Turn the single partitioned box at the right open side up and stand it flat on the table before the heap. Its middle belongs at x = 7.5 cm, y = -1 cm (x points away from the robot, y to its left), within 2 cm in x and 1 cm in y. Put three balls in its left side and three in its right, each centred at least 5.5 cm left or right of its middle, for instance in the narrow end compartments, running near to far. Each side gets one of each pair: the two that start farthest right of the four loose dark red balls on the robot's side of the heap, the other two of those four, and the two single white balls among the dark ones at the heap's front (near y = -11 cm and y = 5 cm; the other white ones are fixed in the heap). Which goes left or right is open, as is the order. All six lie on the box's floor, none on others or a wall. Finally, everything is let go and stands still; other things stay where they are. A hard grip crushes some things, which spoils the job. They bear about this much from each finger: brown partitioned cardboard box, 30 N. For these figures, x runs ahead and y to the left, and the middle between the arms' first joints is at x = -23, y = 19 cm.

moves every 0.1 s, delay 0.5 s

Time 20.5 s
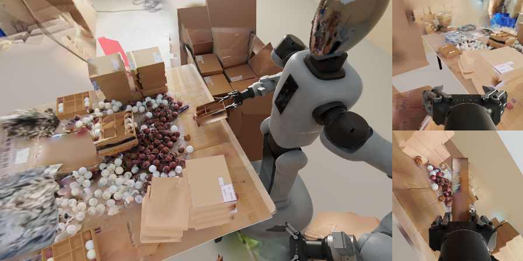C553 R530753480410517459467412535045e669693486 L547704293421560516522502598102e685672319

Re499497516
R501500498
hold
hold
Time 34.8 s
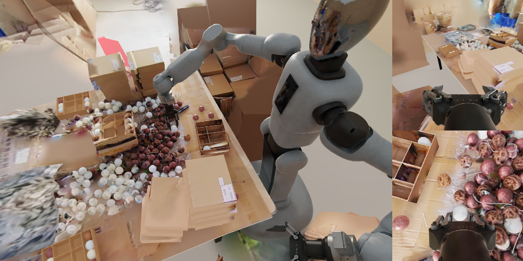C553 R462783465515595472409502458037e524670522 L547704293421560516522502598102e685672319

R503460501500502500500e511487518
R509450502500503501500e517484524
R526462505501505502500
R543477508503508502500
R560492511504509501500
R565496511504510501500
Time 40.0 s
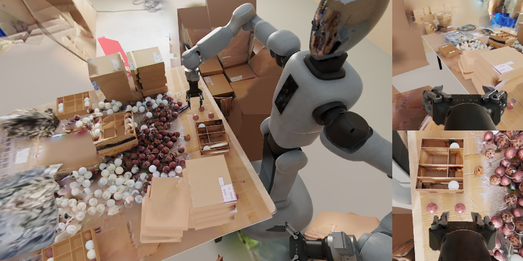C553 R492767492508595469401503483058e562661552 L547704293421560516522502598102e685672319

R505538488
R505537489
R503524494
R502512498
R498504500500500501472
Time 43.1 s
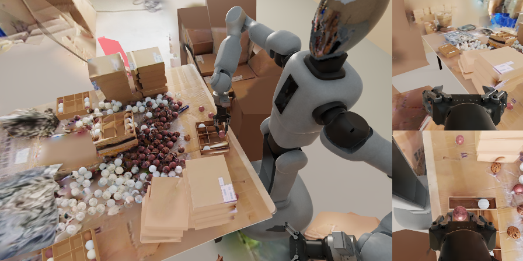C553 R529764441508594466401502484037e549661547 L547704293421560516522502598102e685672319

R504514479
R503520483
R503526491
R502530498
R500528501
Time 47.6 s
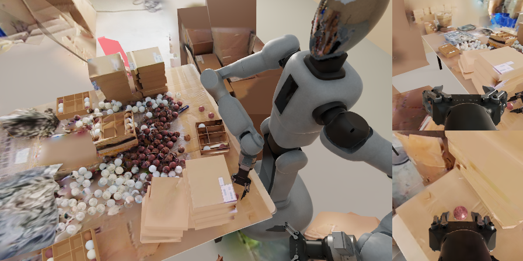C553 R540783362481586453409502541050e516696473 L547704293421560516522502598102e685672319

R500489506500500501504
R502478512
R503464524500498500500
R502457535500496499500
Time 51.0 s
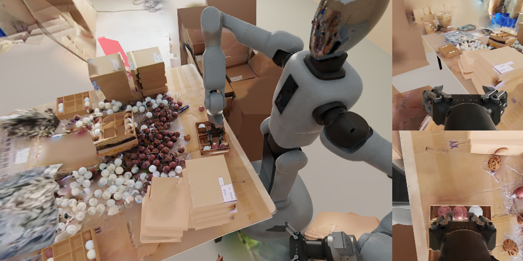C553 R520780430505598480401502484036e513637504 L547704293421560516522502598102e685672319

R498500501
hold
hold
hold
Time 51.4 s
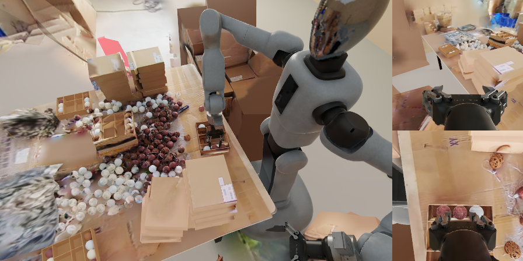C553 R520781430506598480401503484046e512637501 L547704293421560516522502598102e685672319

hold
hold
hold
hold
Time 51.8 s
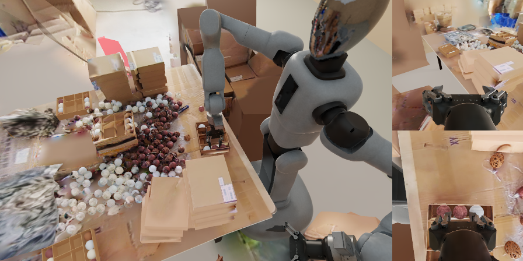C553 R520781431505598480401502484046e512634500 L547704293421560516522502598102e685672319

R500489500
R500478500
R501464505499500500513
R501455510499500500513e521455513
R499470531499500500509e526462524
R498488550498499500500
R499499563497501499500
R498501563497501499500
R498502564498502498500
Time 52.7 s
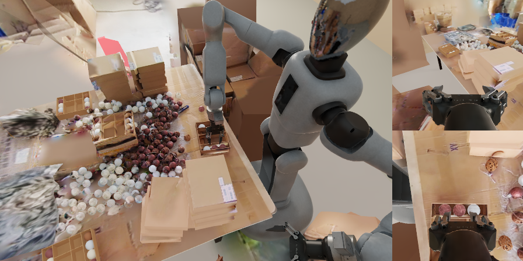C553 R519768432505598480401502485056e517627505 L547704293421560516522502598102e685672319

R496502564498502499500e543505548
R494503564497501500500e547510549
R495503561496502499500
R494502557498502500500
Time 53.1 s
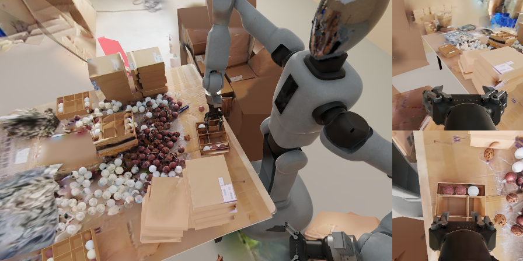C553 R518766455506597475402501482058e530618520 L547704293421560516522502598102e685672319

R494502551498501500500e535511526
R497502536e530514524
R496502524
R498500511
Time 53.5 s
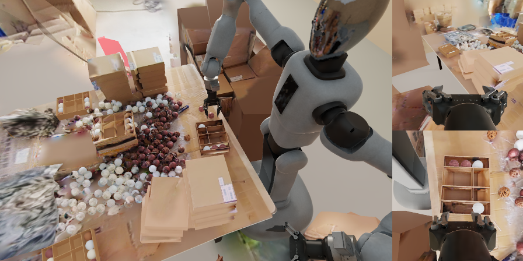C553 R517766480508595471402502482058e546619536 L547704293421560516522502598102e685672319

R500500505
hold
hold
R502501500
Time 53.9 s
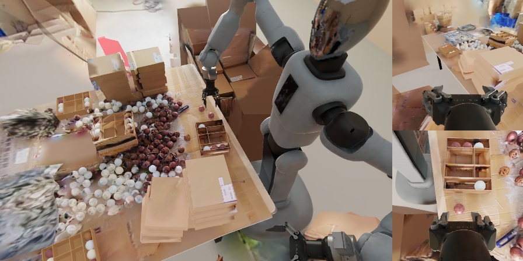C553 R516767495507595469402502482058e556622544 L547704293421560516522502598102e685672319

R502501500
hold
hold
R502516494
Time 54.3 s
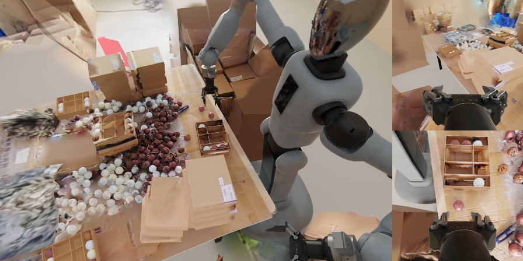C553 R515767497507595469402502483058e556624544 L547704293421560516522502598102e685672319

R503531488
R505537486e491537508
R504536486e489535505
R503524490
R501512495
R498504499500500500472
R498501500500500500472
R498500500500500501481
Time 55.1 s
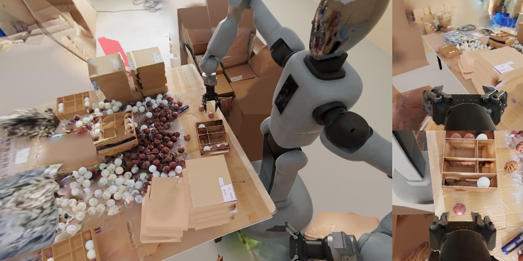C553 R517780492507595469402502483058e553633546 L547704293421560516522502598102e685672319

R499500499500500501494
R499499499500500500494
R500499500500500500494
R500488500500500500504
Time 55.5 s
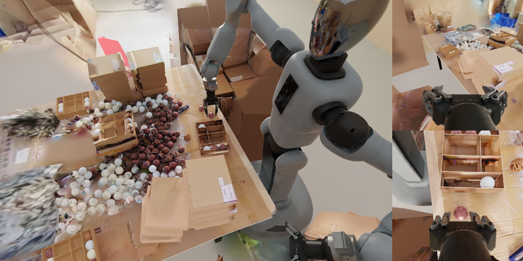C553 R517784491508595469402502483037e551637546 L547704293421560516522502598102e685672319

R499476500
R501461494501501501500e537492516
R504452489502501501500e542490516
R508462471503500502500
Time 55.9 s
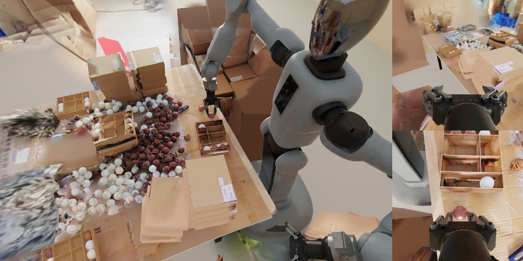C553 R517783491508595469402502483037e553636546 L547704293421560516522502598102e685672319

R511478465506500502500
R516490467505499501500
R513496475505499501500e486502495
R508499486e492504498
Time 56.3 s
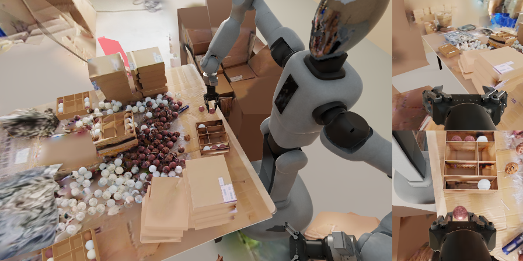C553 R518770490508596472401503484037e559633549 L547704293421560516522502598102e685672319

R504499492
hold
hold
hold
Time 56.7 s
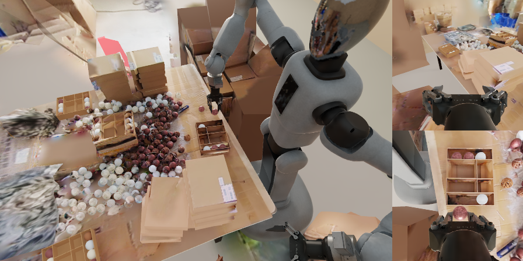C553 R522764479505598481401502485037e560630549 L547704293421560516522502598102e685672319

R502505491
R504511483
R506517484
R505522488
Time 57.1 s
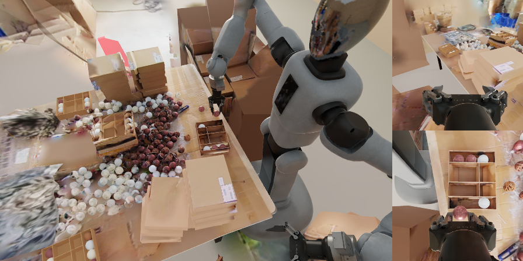C553 R523764477505598481401502485037e557632548 L547704293421560516522502598102e685672319

R503526495
R501528500
R501525501e480508488
R500521502e483506489
R500512502500500500514
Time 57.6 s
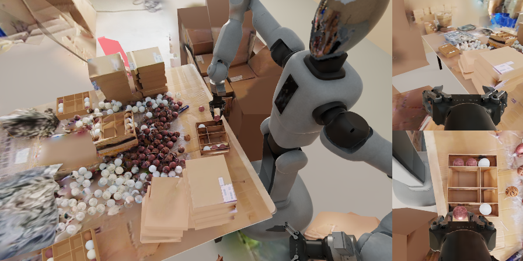C553 R524770471504598480401501485037e550634545 L547704293421560516522502598102e685672319

R500505501500500500509
R499502500500500500506
hold
hold
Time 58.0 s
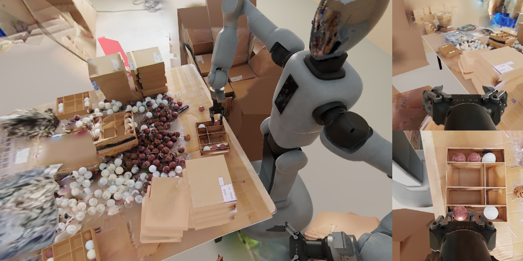C553 R524780471505598481401502484037e543637541 L547704293421560516522502598102e685672319

hold
hold
R499487500
R500475500
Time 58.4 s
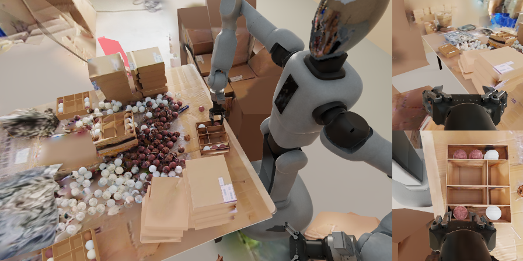C553 R525781471505598481401502485046e542638540 L547704293421560516522502598102e685672319

R496462505499500500513
R493456512498500500513
R478472531496500501509
R469492547495500500500
R462503561497502500500
R461504562497502500500e523519514
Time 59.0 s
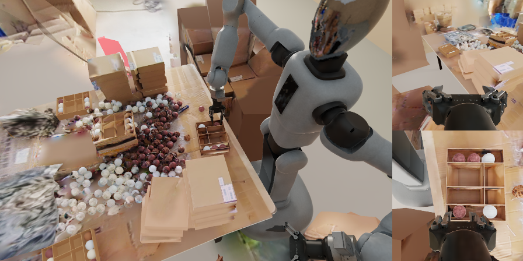C553 R524773472506598481401503484049e548635543 L547704293421560516522502598102e685672319

R465504557497501500500e517523512
R468504550496502500500
R477503538
R485503528500501500500
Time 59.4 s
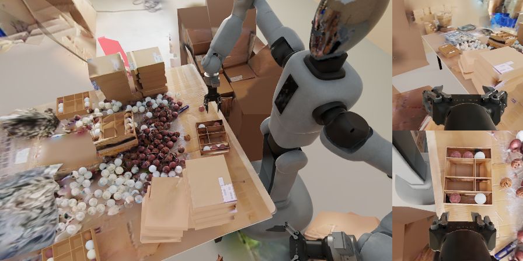C553 R514766488507596474402502482058e561633549 L547704293421560516522502598102e685672319

R494501513e500504501
R498500506e502504502
hold
hold
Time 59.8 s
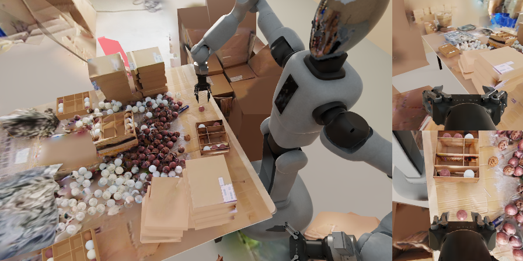C553 R503767507507595469401502483058e565638552 L547704293421560516522502598102e685672319

R502501501
R502501501
hold
hold
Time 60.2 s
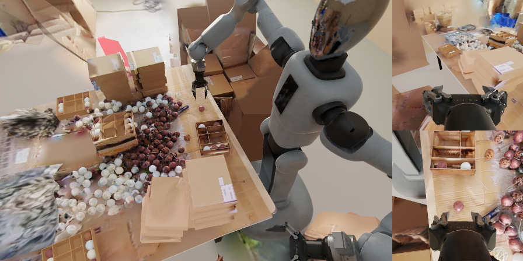C553 R501767510507595469402502482058e564638552 L547704293421560516522502598102e685672319

hold
R501516494
R503531489
R507537487
R506537487
R503524492e483510493
R503512496e494508498
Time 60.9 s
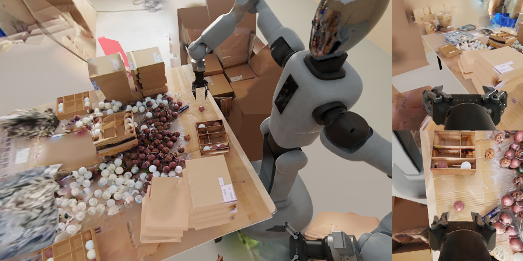C553 R500769509506595469401501483058e561639551 L547704293421560516522502598102e685672319

R499504499500501500472
R499502500500500500472
R498500499499500500481
R498499499499500500494
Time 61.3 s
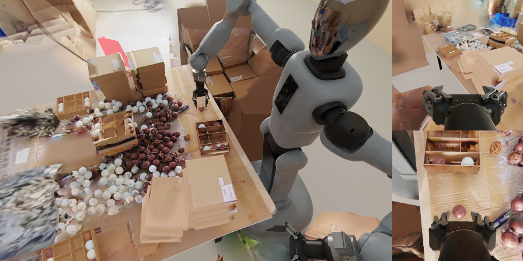C553 R503782505508595469402502482058e553641547 L547704293421560516522502598102e685672319

R499499499500500501494
R499500499500500501494
R500487499500500500504
R500474500
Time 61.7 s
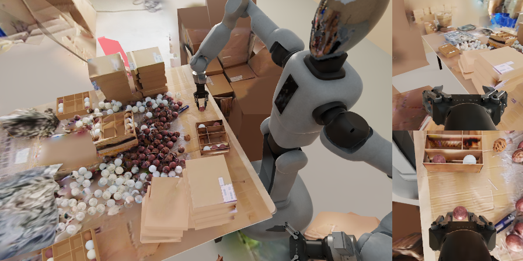C553 R503784505508595469402502483037e552642547 L547704293421560516522502598102e685672319

R500459492
R503451486501500501500
R508464464502501502500e531509513
R513480446504501503500e508506504
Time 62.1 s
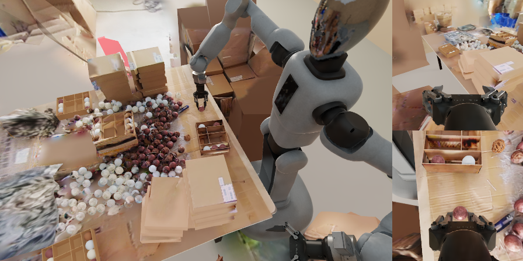C553 R503782505508595469402503483036e555642548 L547704293421560516522502598102e685672319

R521491439504499501500
R521496443504498501500
R517499459504498501500
R514500471503498500500
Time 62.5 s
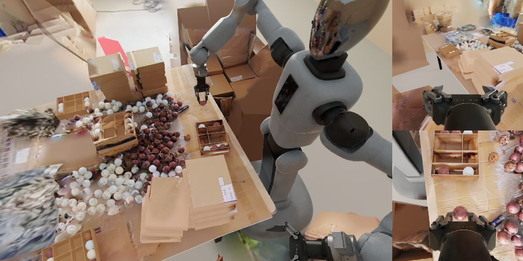C553 R504766500507596473401503485036e562640552 L547704293421560516522502598102e685672319

R506500486
R503500495e499503500
Re503504502
hold
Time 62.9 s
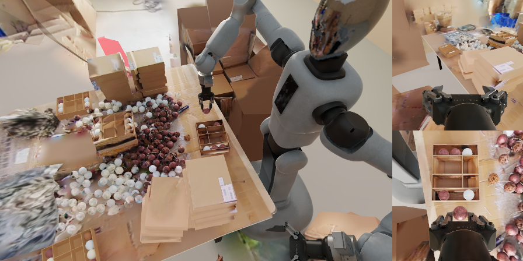C553 R511764479505598479401502486036e559638550 L547704293421560516522502598102e685672319

hold
hold
hold
hold
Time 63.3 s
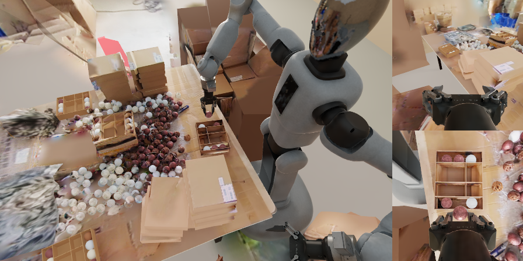C553 R512764476505598481401502485036e554638548 L547704293421560516522502598102e685672319

R501505492
R503510483
R505516483
R504521487
R502526495
R500528499
R500525501
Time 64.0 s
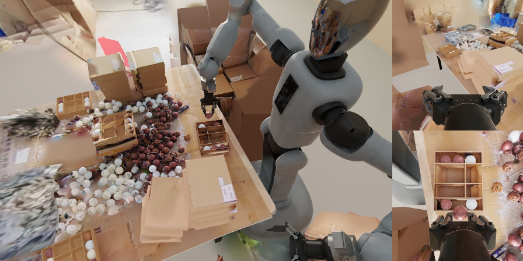C553 R512766472504598480401502486036e552638546 L547704293421560516522502598102e685672319

R500521500
R499512500500500500514
R499505500500500500510
R498501499500500500506
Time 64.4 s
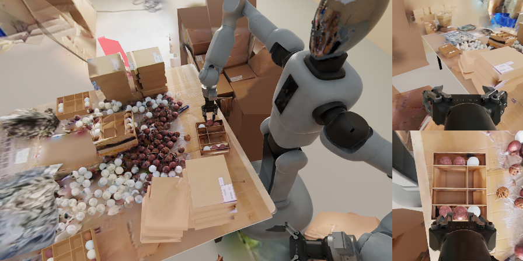C553 R513776469505598480401502485036e544641542 L547704293421560516522502598102e685672319

Re496496496
hold
hold
hold
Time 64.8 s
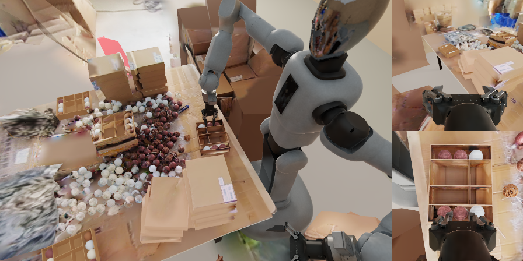C553 R514781469505598481401502485046e540643540 L547704293421560516522502598102e685672319

hold
hold
hold
hold
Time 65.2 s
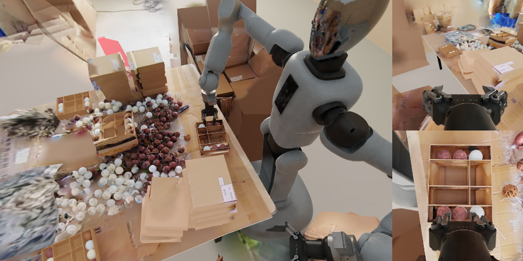C553 R514781469505598481401502485046e540642540 L547704293421560516522502598102e685672319

hold
R500491500
R500481500
R500465502498500500500
R500454504
R497458510493500500500
R496467515489499499500
R496481519490501499535
R493488516492501500535e536521516
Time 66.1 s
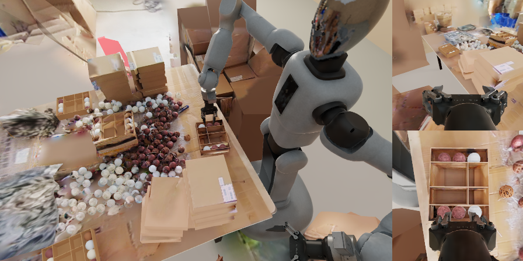C553 R513774470506598480401503484046e545640543 L547704293421560516522502598102e685672319

R497495508496501499524
R497498503499501500507
hold
hold
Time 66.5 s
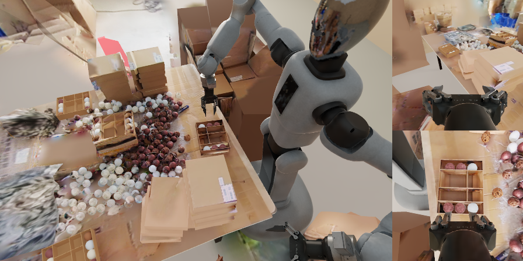C553 R513760475507595469402502482056e561640551 L547704293421560516522502598102e685672319

hold
hold
hold
hold
